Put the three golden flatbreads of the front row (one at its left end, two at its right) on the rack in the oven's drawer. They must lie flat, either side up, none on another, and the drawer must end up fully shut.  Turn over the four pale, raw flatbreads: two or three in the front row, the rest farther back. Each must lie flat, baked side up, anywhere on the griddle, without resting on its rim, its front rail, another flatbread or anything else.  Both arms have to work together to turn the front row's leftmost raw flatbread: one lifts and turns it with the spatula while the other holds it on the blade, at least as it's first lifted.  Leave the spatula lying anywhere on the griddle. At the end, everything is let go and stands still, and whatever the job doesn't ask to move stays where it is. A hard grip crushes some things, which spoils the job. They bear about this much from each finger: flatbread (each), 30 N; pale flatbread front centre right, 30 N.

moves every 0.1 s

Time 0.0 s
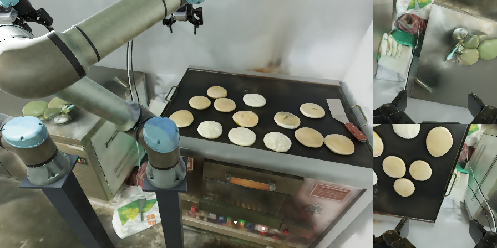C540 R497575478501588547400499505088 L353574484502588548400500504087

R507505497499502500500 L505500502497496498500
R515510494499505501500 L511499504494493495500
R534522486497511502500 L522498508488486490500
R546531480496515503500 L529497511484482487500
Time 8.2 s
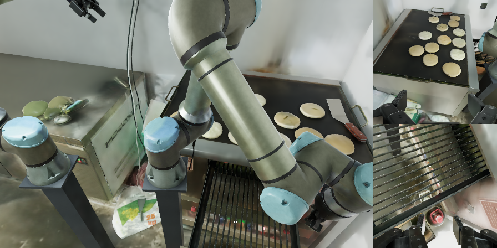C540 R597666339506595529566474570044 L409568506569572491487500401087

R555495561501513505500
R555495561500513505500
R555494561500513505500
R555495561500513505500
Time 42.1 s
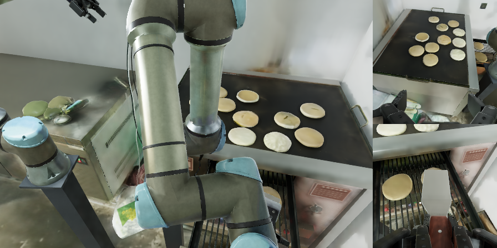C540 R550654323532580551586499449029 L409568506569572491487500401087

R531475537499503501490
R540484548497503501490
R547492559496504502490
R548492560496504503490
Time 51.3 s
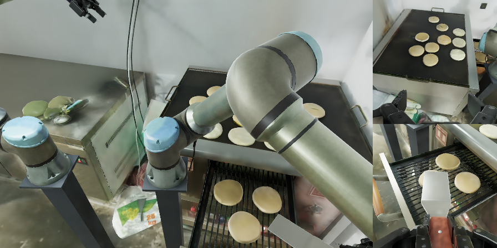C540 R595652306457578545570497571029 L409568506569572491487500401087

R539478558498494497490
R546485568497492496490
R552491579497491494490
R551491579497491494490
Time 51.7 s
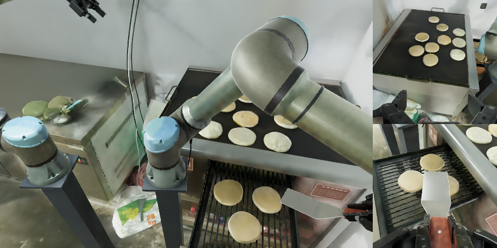C540 R612647331458582538562496578029 L409568506569572491487500401087

R550491580497491495490
R550491579496491495490
R550492579496491495490
R549493579497491495490
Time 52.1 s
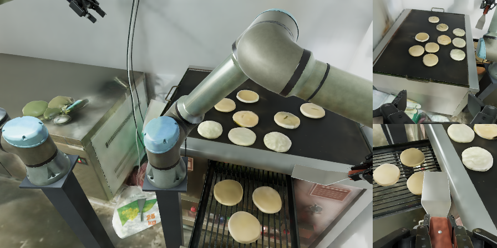C540 R630644361459586530552496585029 L409568506569572491487500401087

R548493580497491495490
R548493580497491495490
R543494574497492495490
R539495567497492496490
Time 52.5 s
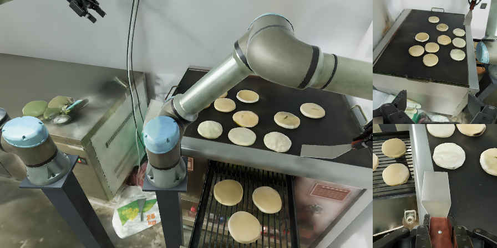C540 R646641389462590522542496591029 L409568506569572491487500401087

R527497547498495497490
R519498532499496498490
R507500513
R503500506
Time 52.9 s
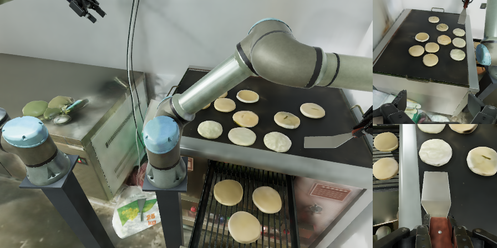C540 R652640400463591519538496592029 L409568506569572491487500401087

hold
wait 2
R501509499500500501490
R502517499501500502490
R501523499
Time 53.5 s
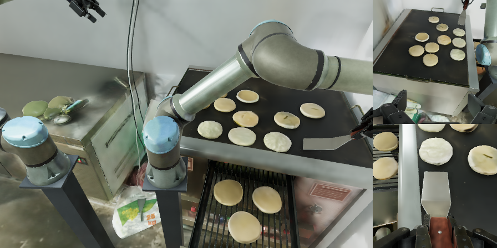C540 R653644400462590519538497592029 L409568506569572491487500401087

R499521500
R498519501
R499516501
R443530525506500515490
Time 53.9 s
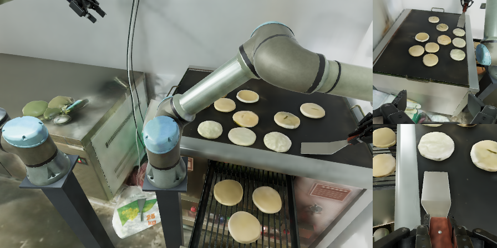C540 R650651401460590520538496592029 L409568506569572491487500401087

R387546549512500529490
R390538547512500528490
R439518527507500516490
R483503508505500511490
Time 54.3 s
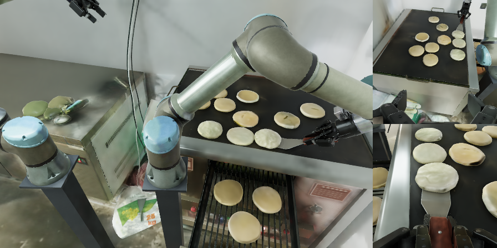C540 R619663414437571530539497592028 L409568506569572491487500401087

R493500504507500515490
R501488500505500511490
R500477499502500505490
R499480500
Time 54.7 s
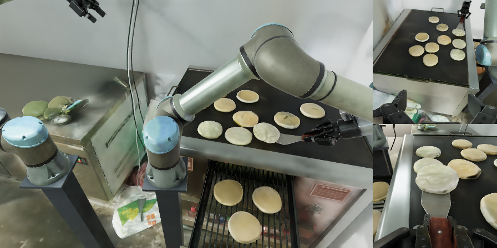C540 R618658414429562533539497592028 L409568506569572491487500401087

R501489500
hold
hold
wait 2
R504499497500503500490
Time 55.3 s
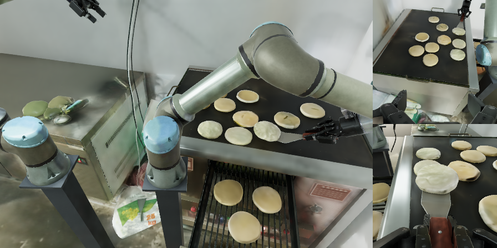C540 R619657414429562533540497592028 L409568506569572491487500401087

R508500494500505500490
R519500487500512500490
R526501482500517500490
R535501474500525500490
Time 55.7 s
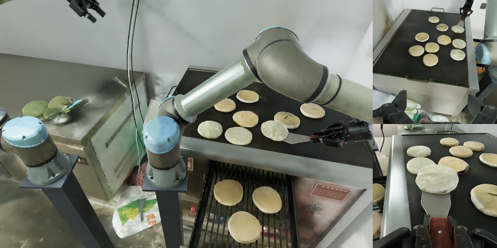C540 R626656410435562544554497584028 L409568506569572491487500401087

R539501470500528500490
R540501468500530500490
R538501470499530500490
R534501471499531500490
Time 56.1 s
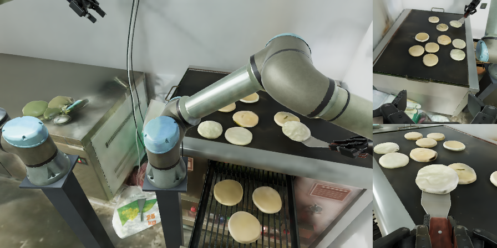C540 R640657399456563564581497558028 L409568506569572491487500401087

R532500472499531500490
R530498475500530499490
R529499477500530500490
R527499479500530500490
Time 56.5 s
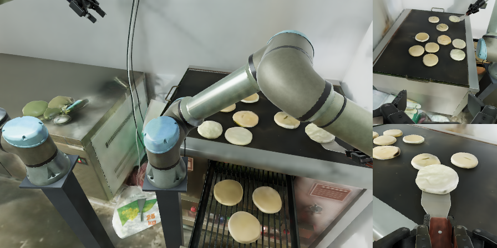C540 R651657390484563576597497523028 L409568506569572491487500401087

R526499480500530500490
R523498484500527499490
R521499487500525499490
R515502492498518500490
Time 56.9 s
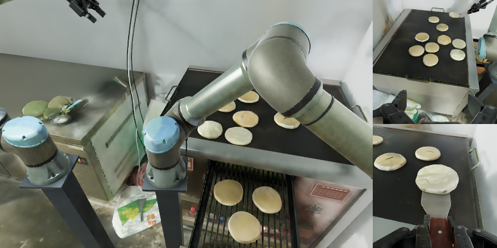C540 R660657384510564576599497489028 L409568506569572491487500401087

R511505495497513501490
R505507499496505501490
R502508501496502501490
R532498495489490478490
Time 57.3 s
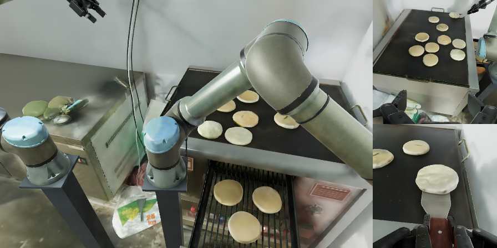C540 R663659384516568572598494483028 L409568506569572491487500401087

R565488487482480456490
R563467491473473442490
R536453500470475444490
R479424521464479446490
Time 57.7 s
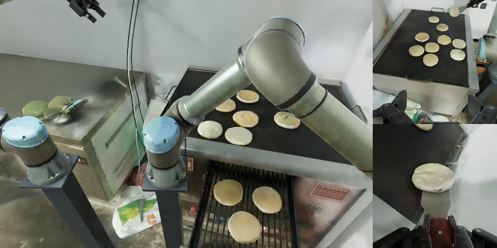C540 R680646382544569558572434523028 L409568506569572491487500401087

R444405533461482446490
R404412544466489456490
R392434543473493466490
R418465530486498483490
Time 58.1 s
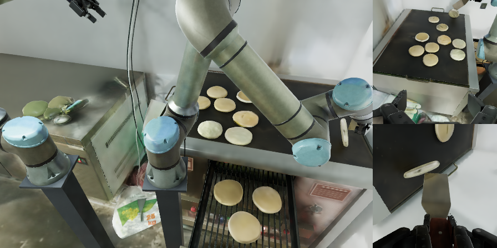C540 R652620395570558541530424558028 L409568506569572491487500401087

R456481515494499493490
R490497503
R494500501
hold
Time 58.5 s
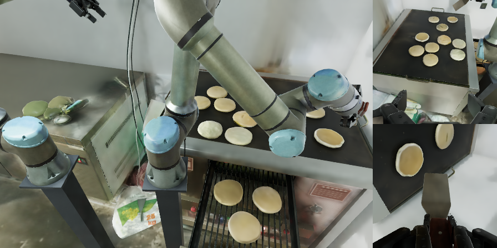C540 R641615398573556539524425562028 L409568506569572491487500401087

hold
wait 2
R499499500499498503490
R497499500498496507490
R495498500496493515490
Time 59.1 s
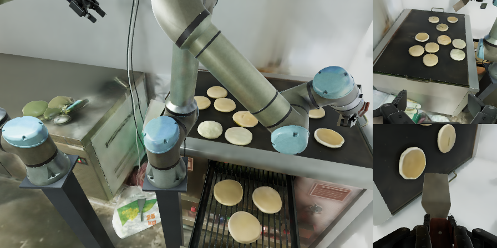C540 R640615398568561540527428564028 L409568506569572491487500401087

R494499501495491520490
R493501504495488524490
R493505506495487525490
R492513510494485529490
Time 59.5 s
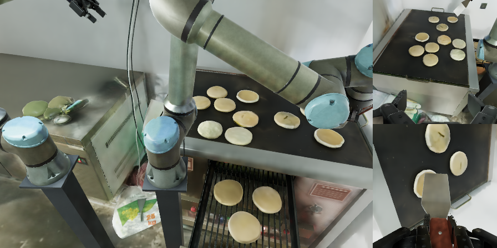C540 R637616400540581544537442573028 L409568506569572491487500401087

R491519512493484532490
R488529517492482536490
R486535519492482537490
R482545524492482537490
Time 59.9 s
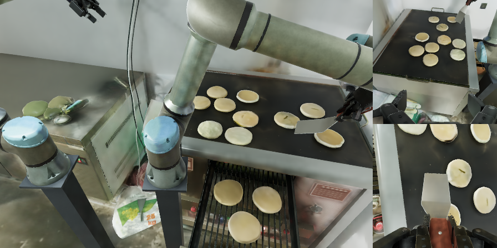C540 R633627406490592538539468586028 L409568506569572491487500401087

R480549525493482536490
R476552525493483534490
R475551523494485531490
R479538517495490522490
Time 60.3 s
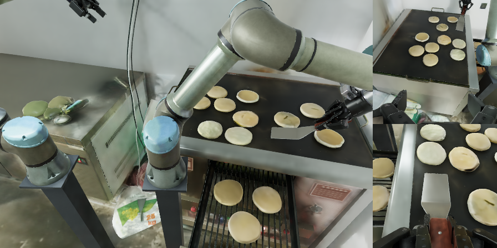C540 R624645414447581524529491595028 L409568506569572491487500401087

R486526512497493514490
R494511505499497506490
R498506502500498503490
R500500500
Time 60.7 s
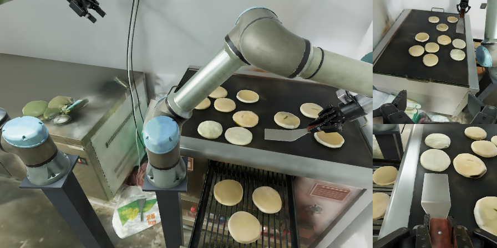C540 R621649416439577520526495597028 L409568506569572491487500401087

hold
hold
hold
R499509500
R499518499501500502490
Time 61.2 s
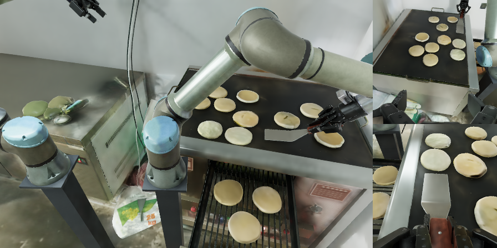C540 R621651416439577520525495597028 L409568506569572491487500401087

R497523500
R497522500
R498518501
R499517501
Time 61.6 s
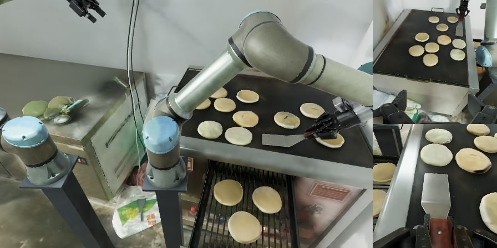C540 R621658416438576521525495597028 L409568506569572491487500401087

R436512518500500502490
R434507519
R386501532500500502490
R427504522501500504490
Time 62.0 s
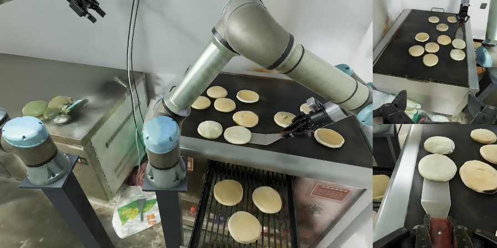C540 R593661424436574521525495597028 L409568506569572491487500401087

R430507520502500508490
R486505505504500512490
R492501502505500516490
R501487500504500512490
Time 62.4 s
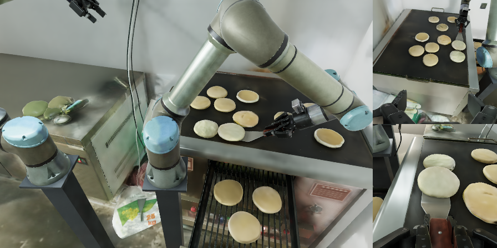C540 R583662427425562524526495596028 L409568506569572491487500401087

R500476500501501505490
R500479500
R501490500
hold
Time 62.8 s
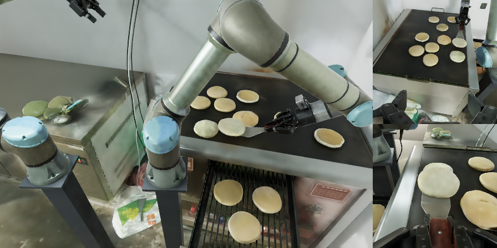C540 R583656427424560524527495596028 L409568506569572491487500401087

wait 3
R504500503500501500490
R509500505500503500490
R520500512500507500490
R528500517500509500490
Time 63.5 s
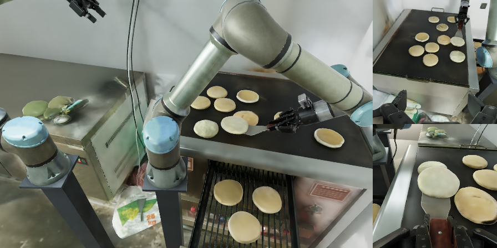C540 R588656429426560528532495595028 L409568506569572491487500401087

R539500523500513500490
R543500527500515500490
R545500530500516500490
R544500531500516500490
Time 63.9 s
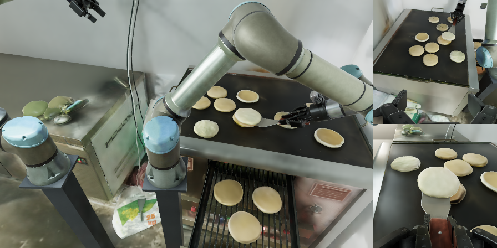C540 R603656439432561542549495587028 L409568506569572491487500401087

R543500532500516500490
R543501532500516500490
R541501533500516500490
R541501533500516500490
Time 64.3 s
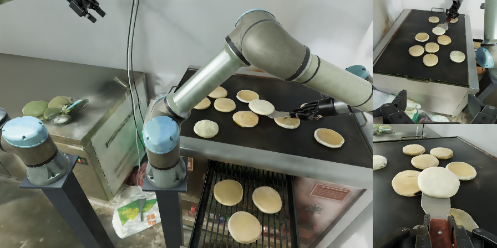C540 R619656451443561555566495575028 L409568506569572491487500401087

R539500535500516500490
R539500535500516500490
R538500537499516500490
R538500538499516500490
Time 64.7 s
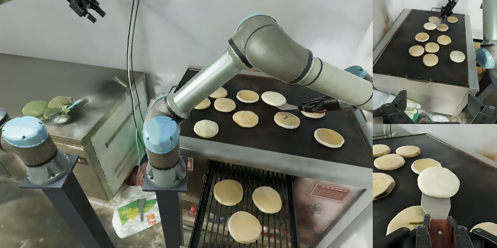C540 R633656464455561565580495559028 L409568506569572491487500401087

R536501539500516500490
R535501540500516500490
R533500539500515500490
R531500538500515500490
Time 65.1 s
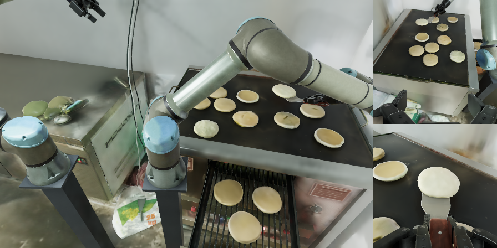C540 R645656477468562572590495544028 L409568506569572491487500401087

R523503529499511499490
R515506522497508499490
R506510512496503499490
R502510506496501499490
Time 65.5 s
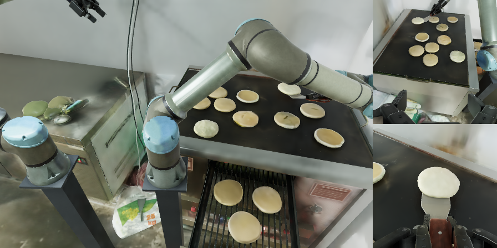C540 R652658486477564573594495534028 L409568506569572491487500401087

R530502511501490476490
R561492520506480453490
R557471522506473436490
R530457518502474436490
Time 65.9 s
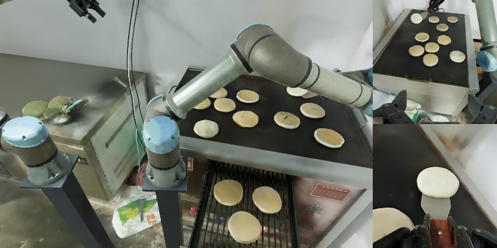C540 R668653492498568574566445552028 L409568506569572491487500401087

R473428507496479435490
R437408500493482433490
R396413488492489445490
R386433483493494456490
